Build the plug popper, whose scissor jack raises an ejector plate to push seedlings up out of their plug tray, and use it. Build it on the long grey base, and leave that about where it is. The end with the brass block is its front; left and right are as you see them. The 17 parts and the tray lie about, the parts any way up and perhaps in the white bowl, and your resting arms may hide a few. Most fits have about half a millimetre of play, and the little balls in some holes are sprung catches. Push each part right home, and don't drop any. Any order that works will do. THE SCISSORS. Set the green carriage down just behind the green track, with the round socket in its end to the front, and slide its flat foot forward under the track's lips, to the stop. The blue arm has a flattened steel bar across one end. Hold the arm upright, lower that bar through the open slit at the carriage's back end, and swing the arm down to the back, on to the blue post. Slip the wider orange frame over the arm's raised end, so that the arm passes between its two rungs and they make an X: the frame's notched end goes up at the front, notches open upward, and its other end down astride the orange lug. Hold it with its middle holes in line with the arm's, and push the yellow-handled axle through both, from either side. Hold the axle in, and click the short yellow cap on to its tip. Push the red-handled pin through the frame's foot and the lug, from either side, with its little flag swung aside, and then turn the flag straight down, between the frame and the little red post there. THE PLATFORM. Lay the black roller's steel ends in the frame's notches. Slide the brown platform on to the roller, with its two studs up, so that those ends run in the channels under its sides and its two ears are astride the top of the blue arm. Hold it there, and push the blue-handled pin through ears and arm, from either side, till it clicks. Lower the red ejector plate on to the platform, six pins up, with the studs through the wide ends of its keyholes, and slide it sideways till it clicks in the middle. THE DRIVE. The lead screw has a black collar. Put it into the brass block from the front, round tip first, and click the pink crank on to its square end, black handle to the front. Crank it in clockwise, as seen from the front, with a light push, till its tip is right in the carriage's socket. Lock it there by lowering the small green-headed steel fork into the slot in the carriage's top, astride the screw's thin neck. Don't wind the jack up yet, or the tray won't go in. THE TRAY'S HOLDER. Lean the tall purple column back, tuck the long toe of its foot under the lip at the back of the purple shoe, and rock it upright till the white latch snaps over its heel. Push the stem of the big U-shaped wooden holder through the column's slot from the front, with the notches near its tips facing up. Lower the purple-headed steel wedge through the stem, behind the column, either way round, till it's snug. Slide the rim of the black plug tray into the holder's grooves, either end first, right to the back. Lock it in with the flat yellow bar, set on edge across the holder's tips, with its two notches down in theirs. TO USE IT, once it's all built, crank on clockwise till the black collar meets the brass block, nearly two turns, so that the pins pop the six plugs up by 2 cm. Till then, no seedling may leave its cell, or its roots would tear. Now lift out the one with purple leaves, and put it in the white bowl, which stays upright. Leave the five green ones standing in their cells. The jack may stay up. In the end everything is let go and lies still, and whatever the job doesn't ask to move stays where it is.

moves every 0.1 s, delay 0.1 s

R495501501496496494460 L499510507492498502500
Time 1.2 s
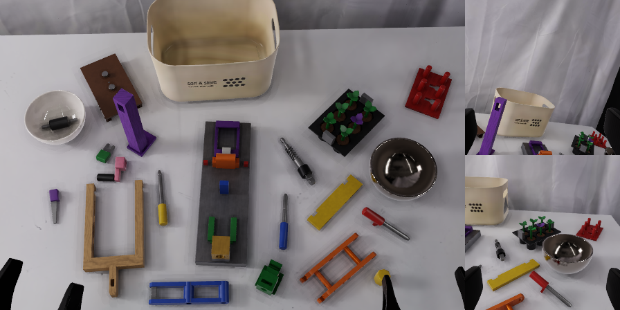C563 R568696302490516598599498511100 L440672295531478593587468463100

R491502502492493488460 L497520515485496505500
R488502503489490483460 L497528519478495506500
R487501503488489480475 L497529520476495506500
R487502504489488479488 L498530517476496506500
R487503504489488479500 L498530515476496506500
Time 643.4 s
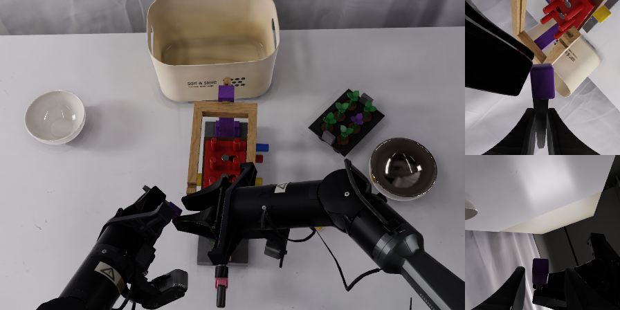C563 R482680318410543509476468408031 L473675323532539586434575490009

R488505505
R488505505
R488505505
R491504504
R494502504
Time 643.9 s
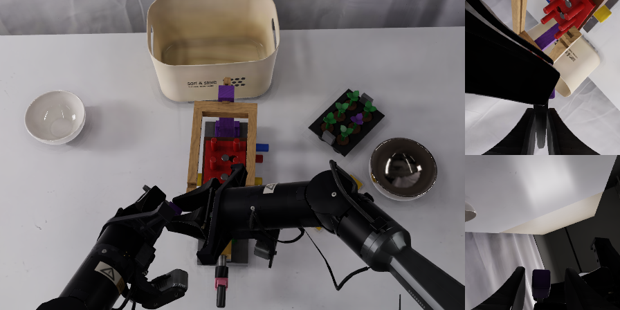C563 R478681318410543509476468409031 L473674323532539586435575490009

R496501504
R497501503
R497502504
R497502504
R497502503
R497502503
R497502503
R497502503
R497502503
R497501503
R498500502
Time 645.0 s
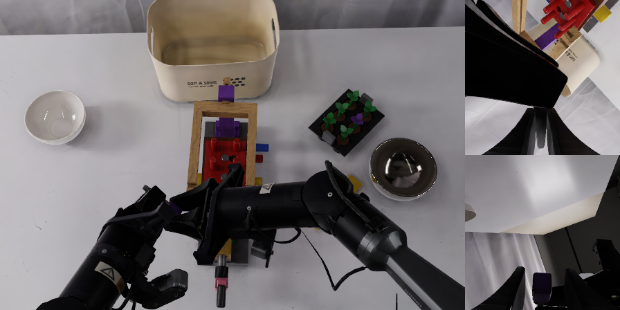C563 R477682318410543509475468408031 L473674323532539586435575490009

hold
hold
hold
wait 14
R500501500500500500469
R500501500500500500469
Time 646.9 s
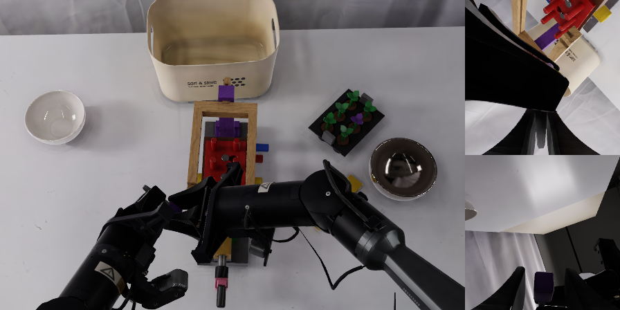C563 R477682319410543510475469408024 L473674323532539586435575490009

R500500500500500500483
R500500499500500500487
R500500499500500501487
R500500499500500501488
hold
hold
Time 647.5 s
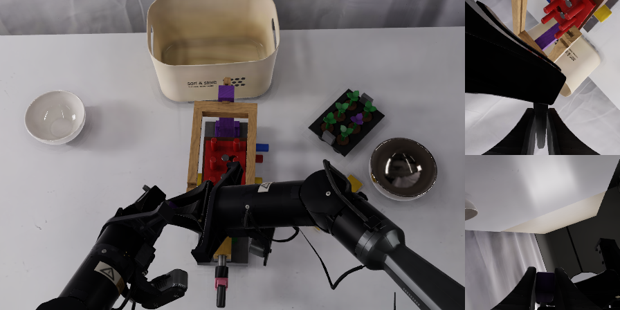C563 R477682319410543510475469408013 L473674323532539586434575490009

hold
hold
hold
hold
hold
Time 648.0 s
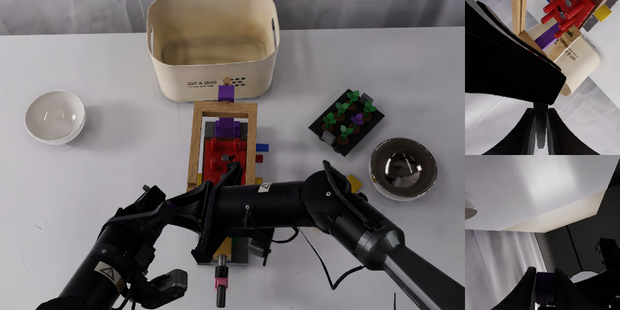C563 R477682319410542510475469408013 L473674323532539586434575490009

L500501500500500500517
L500501500500500500517
L500501500500500500512
L500501500
hold
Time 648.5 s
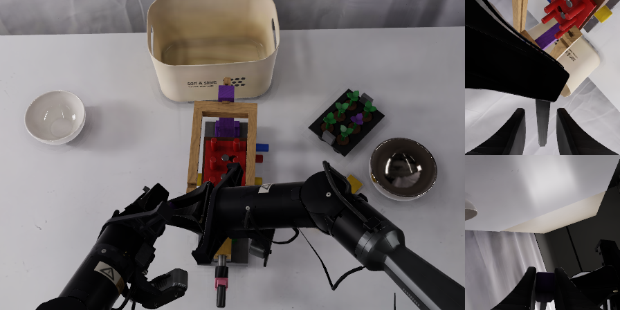C563 R477682319410542510475469408013 L473674323532539586435575489024

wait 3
L498498494
L496497490
L495496488
L493498489
L492500491
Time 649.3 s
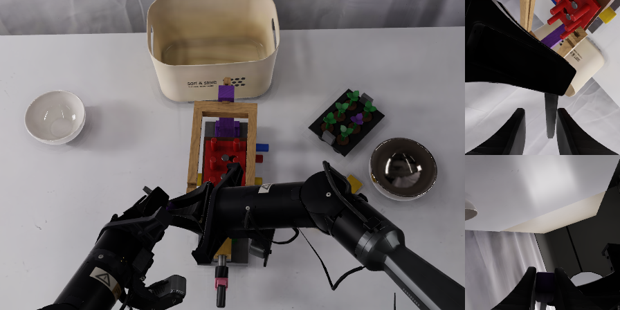C563 R477682319410542510475469408013 L473672321534538586436576492024

L492501491
L493502491
L493502491
L494503494
L495504497
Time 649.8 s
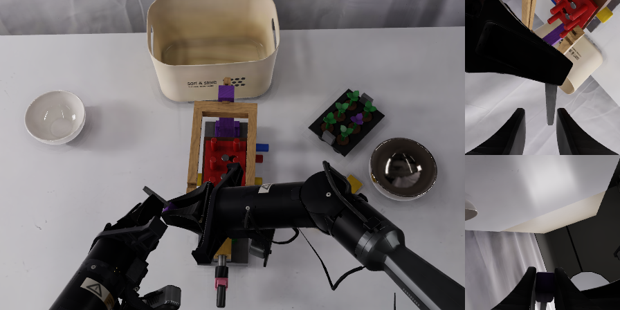C563 R477682319410542510475469408013 L472670318534538586436576492024

L496504498
L496504498
L496504499
L497504499
L497504499
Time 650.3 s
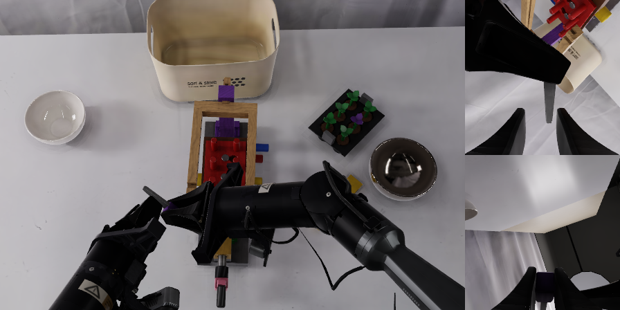C563 R477682319410542510475469408013 L472670317533538586435576492024

L497505499
L497505499
L497504499
L497504499
L497504499
L497504499
L497504499
R505497505506498497490 L486503496497496499500
R510494510512496494490 L475501494494493496500
R511493514517493491490 L476502499491489492500
R511494518520493489490 L481504507488486489500
R510496520522492488490 L486504513487484487500
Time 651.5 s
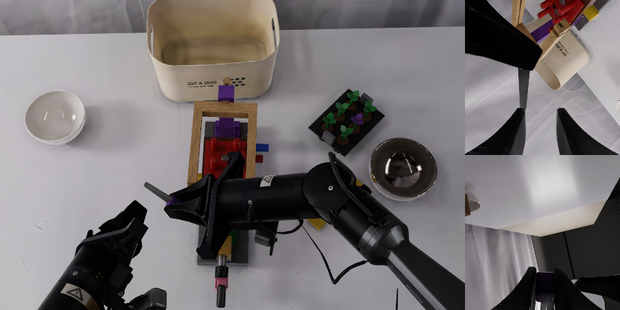C563 R479679321412546511479482404013 L466671316529542586441578482024

R508499521521492487490 L489502515486483486500
R508502522521492486490 L491503515486483485500
R508503522520493486490 L492504515486483485500
R509503523520493486490 L492504516487483484500
R509503523520493486490 L492504516488483483500
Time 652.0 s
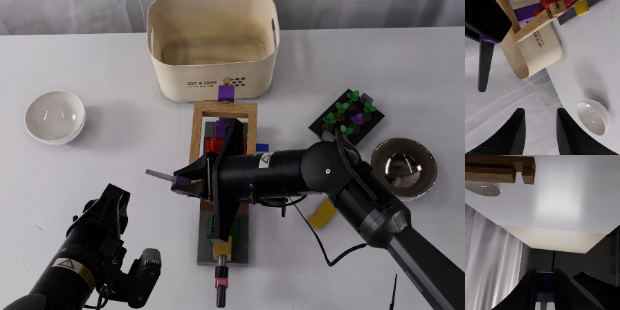C563 R481676329418554516490515402013 L461672321518553583463582456024

R509503524521492485490 L492504516488483483500
R509504524521492484490 L493503515488483483500
R508504524520493484490 L493503515489483483500
R508503524520493484490 L493503515489483482500
R507503523519492483490 L493504516489483482500
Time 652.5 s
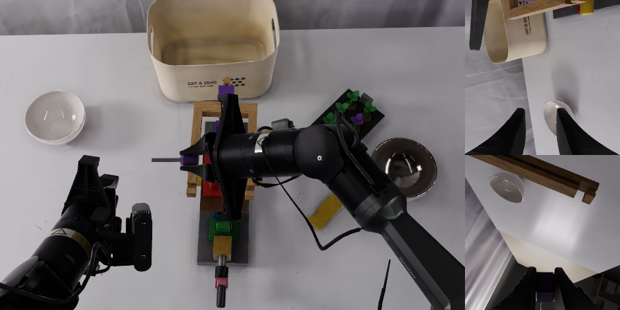C563 R484674337426563525506542410013 L457674326512561578493579439024

R507503523519492483490 L494503516489483482500
R507504522519492482490 L495503516489483481500
R507504522519492482490 L495503516490483481500
R506504523519492482490 L496503516490483481500
R506504524519492481490 L496503517491483481500
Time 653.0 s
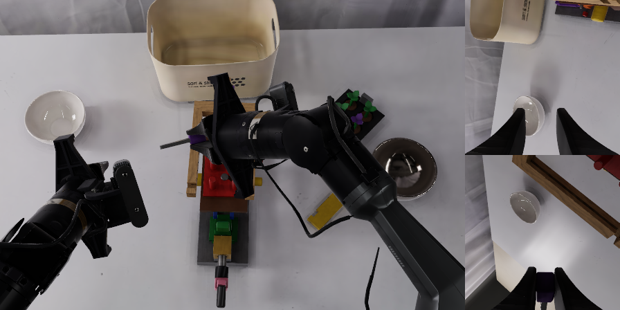C563 R486673345437569535526561425013 L454676332510569571526568431024

R507504524518493481490 L496503517491483481500
R507505524518493480490 L496503517491484480500
R507505524517493480490 L497502517491484480500
R507505524517493479490 L498502517491484480500
R508505525517493478490 L498502517491484480500
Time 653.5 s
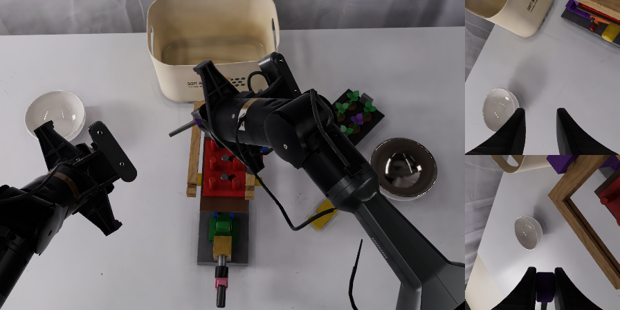C563 R489673354450572547547569445013 L452678338513575565556549433024

R508505525517493478490 L498502518492484479500
R508505525516493478490 L498502518492485479500
R507504525516493478490 L499502518492485479500
R507505525515494477490 L500501519492485479500
R507505525515494476490 L500501519492485478500
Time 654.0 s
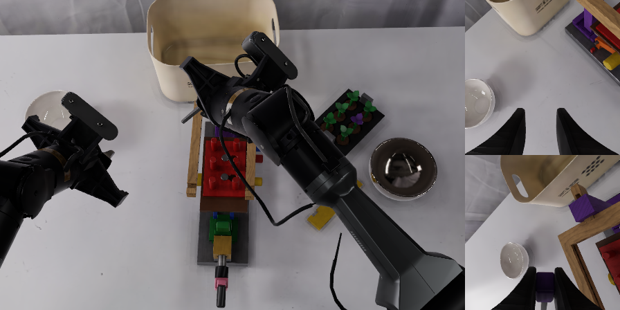C563 R491673362464572559569563466013 L451680344521577560579524443024

R507505525514494476490 L500501519492485478500
R507505525514494475490 L500501519492486478500
R508505524513495475490 L501501519492486478500
R508505524513495475490 L501501519492486478500
R508505524513495475490 L502501519492486478500
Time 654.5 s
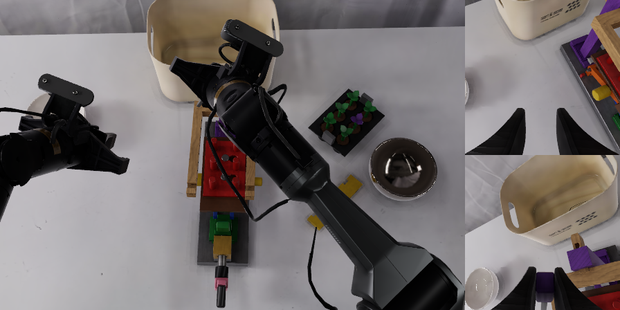C563 R493673371481568571588544482013 L450682350531576557591494458024

R507505525513495474490 L501501519492487478500
R507505525512496474490 L502500520493487478500
R506505524512496474490 L502500520493487477500
R506505524511497474490 L502500520492488477500
R507504524511497473490 L502499520492488477500
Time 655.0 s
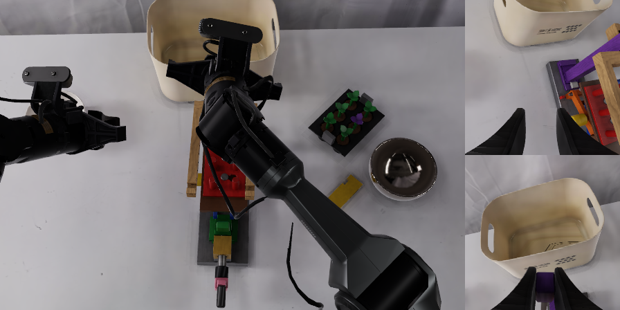C563 R496675380497558581598517492013 L451684357543571556590464477024

R505503517507497481490 L502499520492488477500
R503503509504498488490 L503499520492488477500
R500502504502498494490 L503499519493489479500
R499502503501499497490 L502499517494491481500
R499503503500499497490 L501498515495492484500
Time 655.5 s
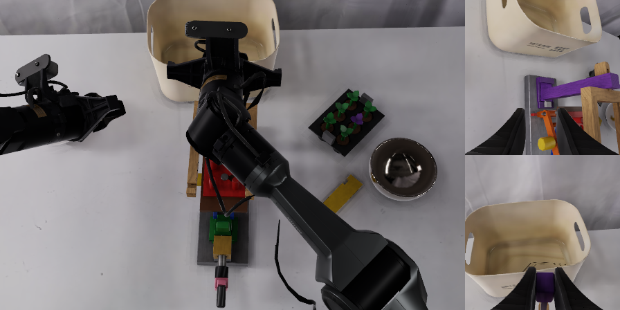C563 R497675384505551586600500494013 L453685364554563556578437496024

R499503503 L500497511497495489500
R499503502500499497490 L500497510497495490500
R499504502 L500497510497495490500
R499505502 L500498511496494488500
R498505502 L500498511496494488500
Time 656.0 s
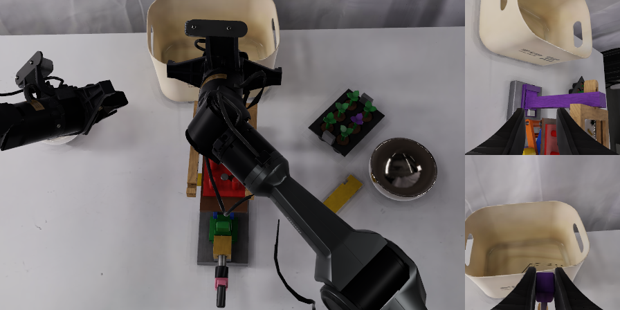C563 R497674384505551586600500494013 L454686367559557557568426505024

R498505502 L499498509498496491500
R498505502 L498497506499498495500
R499505503 L498496504
R499504503 L498496503
R499504503 L498497503
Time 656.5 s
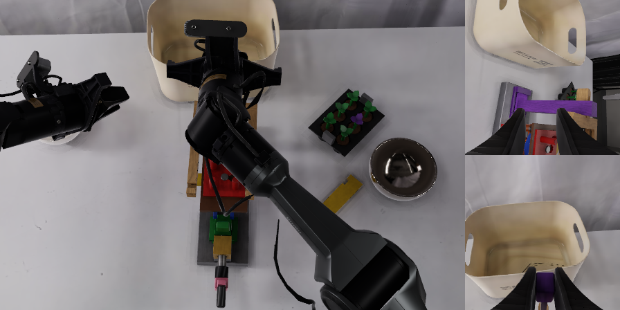C563 R497675384505551586600500494013 L454686369561554558561421510024

R499504502 L498498503
R499505502 L497498503
R499505502 L498498503
R499505502 L499498502
R499505502 L500498501
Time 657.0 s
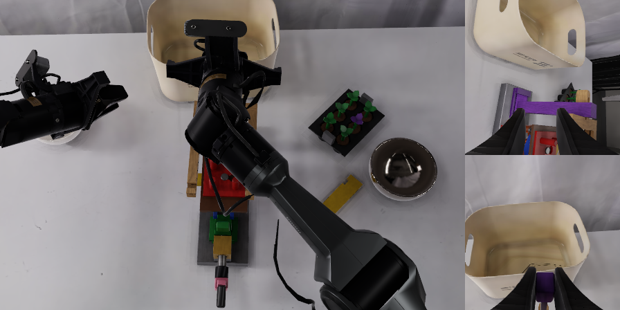C563 R497674384505551586600500494013 L453686370561554558561421510024

R499505502
R499505502
R499505502
R499504502
R499502501
hold
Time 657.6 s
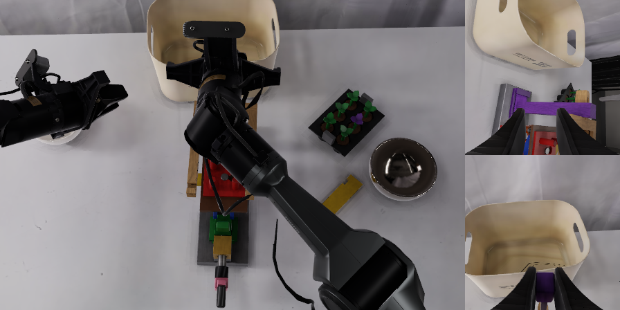C563 R497676385505551586600498495013 L453686370561554558560421510024

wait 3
R499503500
R499506498501498500490
R499507497
R499502497502499503490
R499497498502499504490
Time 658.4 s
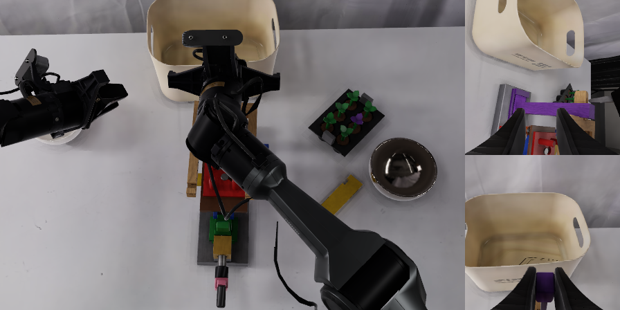C563 R497680384506552585600495496013 L453685370561553558560421510024

R499497498502500503490
R499498499
R499497499
R499497499
R499497499
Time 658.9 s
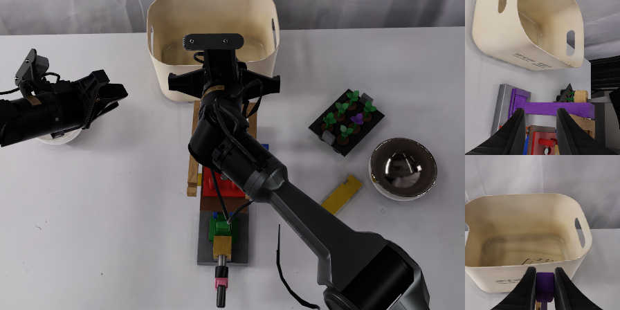C563 R497680384505551586600496497013 L453685370561553558560421510024

R499497499
R499497499
R499497499
R499497499
R499497499
R500497499
R500497499
R500497499
R499498499
R499498499
R499497499
R499497499
R499496499
R499497500
R499497500
R499496500
R499497500
R499497500
R499497500
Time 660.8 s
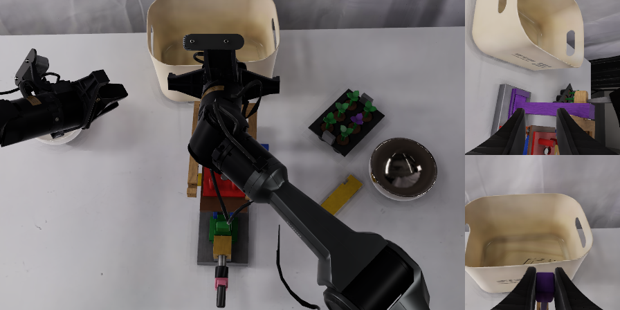C563 R497680384505551586600497496013 L453685370561553558560421510024

R499497500
R500497500
R500497500
R500497500
R500497500
R500497500
R500497500
R500497500
R500498500
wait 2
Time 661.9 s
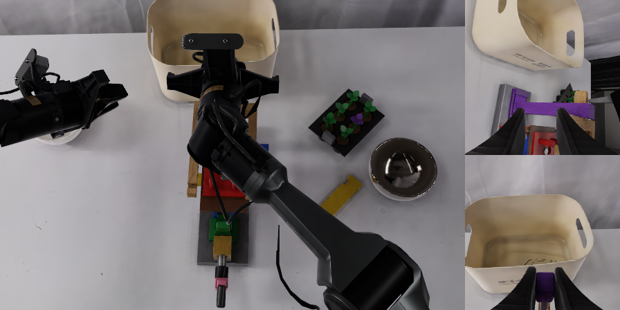C563 R497680384504550586600498497013 L453685370561553558560421510024

hold
R500501500
R500503500
R500505500
R501507500
R500509500
R501510500
R501511500
R501511500
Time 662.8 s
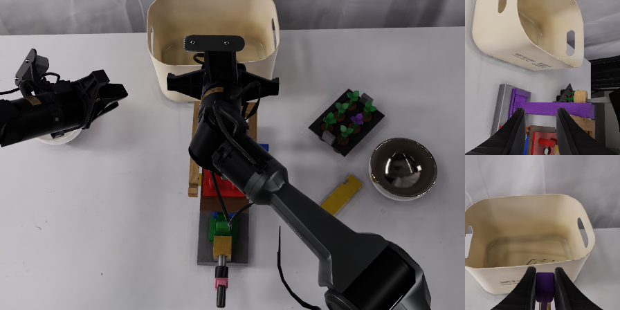C563 R496680384503550587600499496013 L453685370561553558560421510024

R501511500
R501510500
R501510499
R501511499
R501511499
R501511500
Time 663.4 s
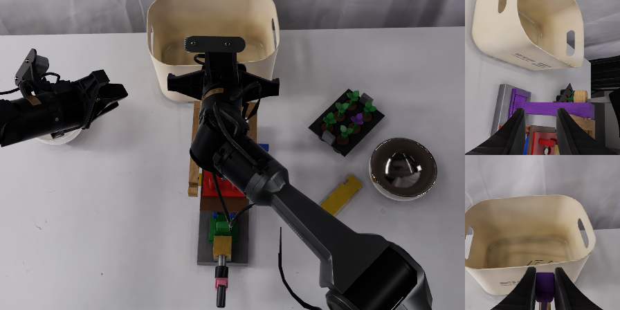C563 R497681384503549587600500496013 L453685370561553558560421510024

R501511500
R501511500
R501510500
R501511500
R501510500
R501510500
R501506500
R501501500
hold
R501503500
R502503500
R502503500
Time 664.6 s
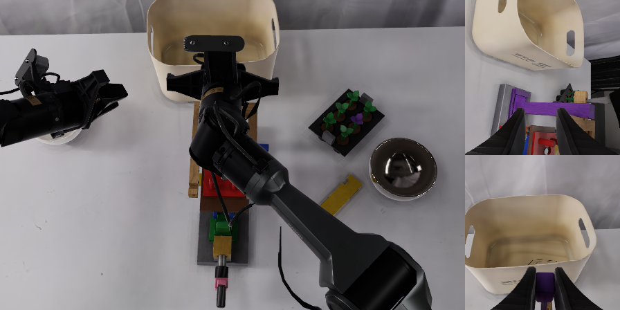C563 R496680384503550587600499497013 L453685370561553558560421510024

R502503500
R502503500
R502503500
R502503500
R502503500
R502502500
R501502500
R501502500
R500502500
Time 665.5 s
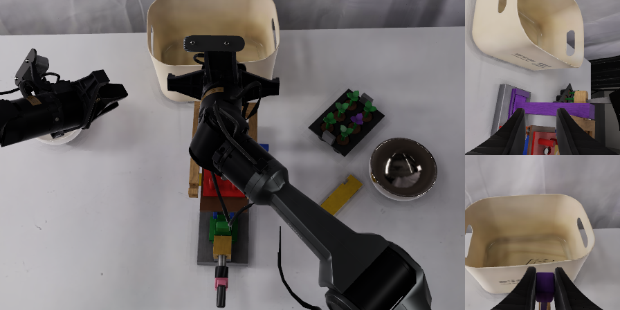C563 R497680384504550587600499497013 L453685370561553558560421510024

R500502500
R500502500
R500502500
R500502500
R500502500
R500502500
R501501500
hold
R502501500
R502501500
R502501500
R502501500
R502502500
R502502500
R502502500
R502502500
R502502500
R502502500
R502502501
R502502501
R501501501
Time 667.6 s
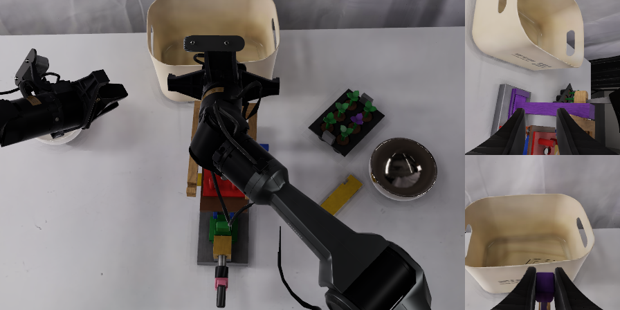C563 R497680384504550587600498497013 L453685370561553558560421510024

R502501501
R502501501
R501502501
R501502501
R501501501
R501501501
R501500501
R501498501
R501498501
R501498501
R501498501
R502499501
R502499501
R501499501
R501499501
R502499501
R501499501
R501499501
R501499501
R502498501
R501499501
R501499501
R502498501
R501496501
R501495501
R501495500
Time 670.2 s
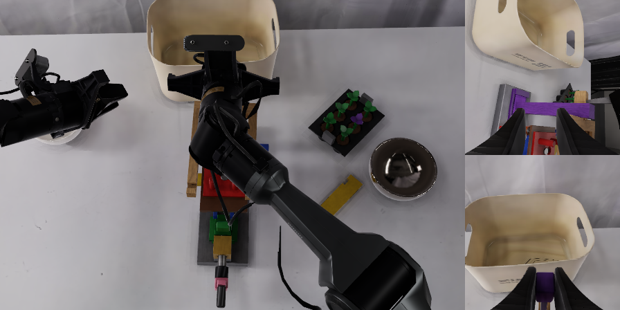C563 R497680384504551586600498497013 L453685370561553558560421510024

R501495501
R500495501
R500494501
R500494501
R500494501
R500494501
R500494501
R500494501
R500495501
